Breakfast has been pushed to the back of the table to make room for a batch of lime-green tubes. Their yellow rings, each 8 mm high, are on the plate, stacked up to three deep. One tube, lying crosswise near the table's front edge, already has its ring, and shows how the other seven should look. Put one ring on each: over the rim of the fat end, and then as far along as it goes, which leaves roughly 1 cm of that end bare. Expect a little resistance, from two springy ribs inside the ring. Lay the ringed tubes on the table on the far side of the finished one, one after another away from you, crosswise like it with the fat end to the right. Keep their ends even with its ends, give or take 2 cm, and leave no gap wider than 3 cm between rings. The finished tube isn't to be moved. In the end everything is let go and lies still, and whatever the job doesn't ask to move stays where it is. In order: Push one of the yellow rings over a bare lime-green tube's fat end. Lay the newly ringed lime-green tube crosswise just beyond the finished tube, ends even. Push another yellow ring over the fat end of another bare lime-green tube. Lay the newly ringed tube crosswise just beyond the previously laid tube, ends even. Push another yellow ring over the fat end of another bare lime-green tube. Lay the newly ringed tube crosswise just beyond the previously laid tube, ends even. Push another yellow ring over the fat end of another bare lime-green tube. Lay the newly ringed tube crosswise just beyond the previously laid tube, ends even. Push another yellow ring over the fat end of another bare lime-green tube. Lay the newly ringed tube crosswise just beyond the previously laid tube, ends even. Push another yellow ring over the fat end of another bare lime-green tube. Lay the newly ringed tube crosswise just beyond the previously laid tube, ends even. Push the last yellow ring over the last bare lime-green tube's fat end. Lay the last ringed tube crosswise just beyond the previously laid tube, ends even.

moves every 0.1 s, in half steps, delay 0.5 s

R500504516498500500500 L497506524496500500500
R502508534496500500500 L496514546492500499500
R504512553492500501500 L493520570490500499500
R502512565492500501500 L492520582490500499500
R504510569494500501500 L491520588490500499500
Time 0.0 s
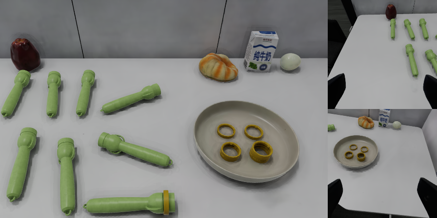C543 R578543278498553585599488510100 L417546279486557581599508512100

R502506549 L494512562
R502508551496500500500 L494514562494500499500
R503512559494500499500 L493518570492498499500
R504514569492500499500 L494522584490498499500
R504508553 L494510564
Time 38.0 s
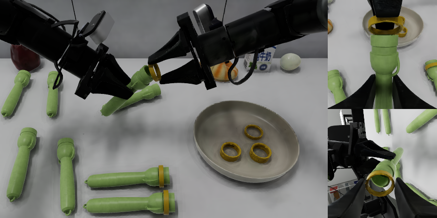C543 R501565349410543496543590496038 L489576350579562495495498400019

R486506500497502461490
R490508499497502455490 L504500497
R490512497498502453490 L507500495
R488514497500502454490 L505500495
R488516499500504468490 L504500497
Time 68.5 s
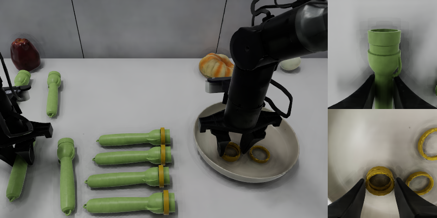C543 R540600333502600496599498510038 L437603327500600501599500516020

R492408501501500508490 L540444517514536488490
R483420504500502516490 L550468516514542484490
R473436505497502524490 L556474521516544482490
R469454506496502530490 L559474525521546480490
R467462506496502532490 L559474527523546481490
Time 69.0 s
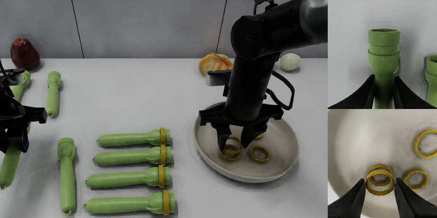C543 R539593334502600496599499510038 L437590329501600504599499511020

R465464508498502532490 L559472529523544481490
R463462509500502534490 L557472527522544483490
R463462509500502534490 L557472527522544483490
R462462511500502534490 L559472529523544481490
R462462513502502534490 L559472529523544481490
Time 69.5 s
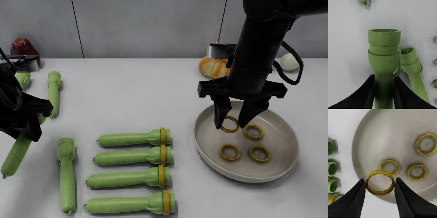C543 R535583336489599496599512508038 L446588332514599509598488482020

R462462513502502534490 L559474529523544481490
R462464515500502534490 L559476527522544483490
R462464515500502534490 L559476527520544482490
R464468516500504534490 L557476527520544482490
R464470514500504532490 L558476523521546480490
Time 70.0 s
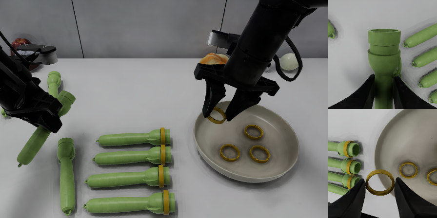C543 R528579338468595494595532506038 L455585336529595515586481453020

R464470514500502532490 L560476520519546480490
R462470513500502534490 L560476518519546480490
R464468516500502534490 L558474517516546482490
R464466518500504534490 L558474517516546482490
R464466518500504534490 L559474515517546480490
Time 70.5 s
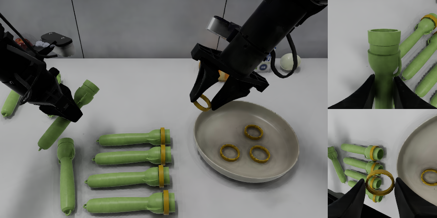C543 R522574341449586494586551503038 L465583341543589517566482428020

R464466516500502534490 L561474514519546480490
R464466514500502534490 L561472514519548480490
R464464512500502534490 L561472514517546480490
R475470507501500526490 L546474506512534483490
R477470505501500524490 L542476503510530485490
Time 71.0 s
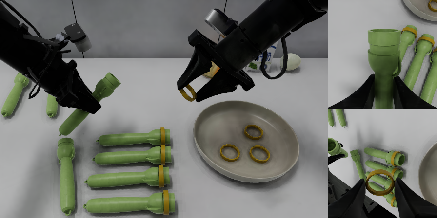C543 R515571344432573496573568499038 L474581345556582511540485410020

R479472505501500522490 L542476503510528485490
R479474505499500522490 L542476503510528485490
R484478502500500518490 L534476500508522487490
R486476502500500516490 L530478500505518489490
R485474504502500518490 L528478499505518489490
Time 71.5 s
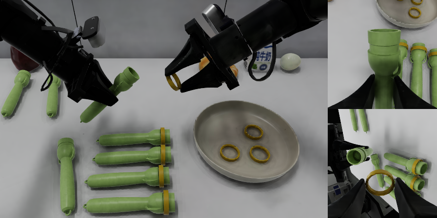C543 R509567347420560497561580497038 L482579349565576504515492402020

R483474504500498518490 L530478500505518489490
R486478502500498516490 L529478497505516489490
R486476502500498516490 L523478495503512490490
R486476502502500516490 L519480494503508492490
R488476501502500514490 L517480494501506494490
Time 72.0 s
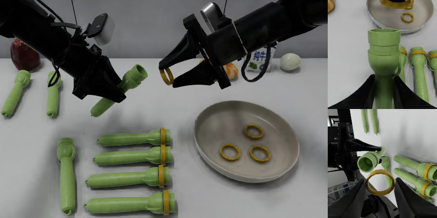C543 R506565348415552498552585496038 L486579351568573498502496400020

R492480499503498510490 L517480494501506494490
R494484497501498508490 L517480494501506494490
R497486496501498506490 L513484496501504494490
R497484496501498506490 L508490497
R497484496501498506490 L502494498
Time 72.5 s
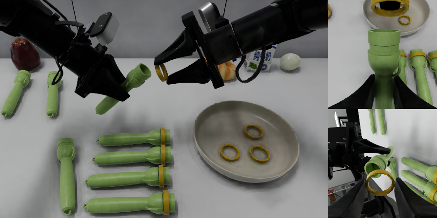C543 R504564349411546499546588495038 L487578351569572497498497400020

R499486496
R498490498
R500492498
R500494500
R502496500
